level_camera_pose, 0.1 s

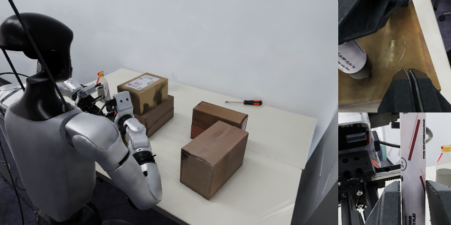R -196 388 718, -60 -18 78, 78 3 62, 15. L -219 442 695, 73 46 -51, -60 7 -80, 0. Camera 595, 0 51 86, 100 -1 0
R451597429440482578578503562015 L445611424573546449440507420000

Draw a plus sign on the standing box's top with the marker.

R452598429439482578578504562000 L445611424572547449440505420000
